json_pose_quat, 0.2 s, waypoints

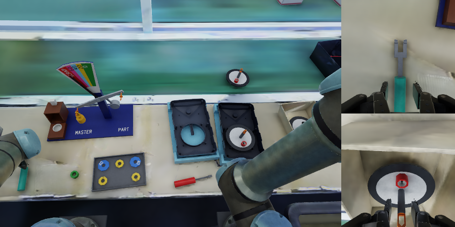R 401 -625 69, 57 5 -82, -8 100 1, 34. L 242 525 53, 0 0 -100, 19 -98 0, 43. Camera 4 1 799, 53 -5 -85, -3 -100 4
{"right": {"position": [0.401, -0.625, 0.069], "rotation": [0.298, -0.037, 0.954, 0.014], "gripper": 0.034}, "left": {"position": [0.242, 0.525, 0.053], "rotation": [0.002, 0.995, 0.095, -0.001], "gripper": 0.043}}

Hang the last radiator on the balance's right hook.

{"right": {"position": [0.401, -0.625, 0.068], "rotation": [0.298, -0.037, 0.954, 0.013], "gripper": 0.036}, "left": {"position": [0.241, 0.525, 0.053], "gripper": 0.042}}
